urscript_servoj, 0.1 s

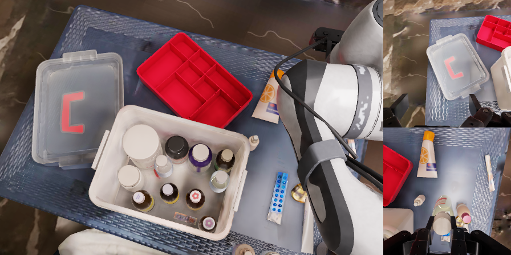R joints -3 14 13 -99 -5 113 6, 626 -258 283, 2 -3 -100, 9 -100 3, 26. L joints 4 -65 6 -161 2 126 9, 351 401 397, 50 -1 -86, -3 -100 -1, 88. Camera 297 -89 999, 29 9 -95, 31 -95 0
servoj([-0.0443, 0.2444, 0.2202, -1.7300, -0.0863, 1.9791, 0.1018]) # right
rq_move(179) # right
servoj([0.0702, -1.1320, 0.1117, -2.8119, 0.0320, 2.2014, 0.1504]) # left
rq_move(0) # left

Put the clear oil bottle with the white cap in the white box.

servoj([-0.0489, 0.2393, 0.2239, -1.7262, -0.0547, 1.9545, 0.0887]) # right
rq_move(255) # right
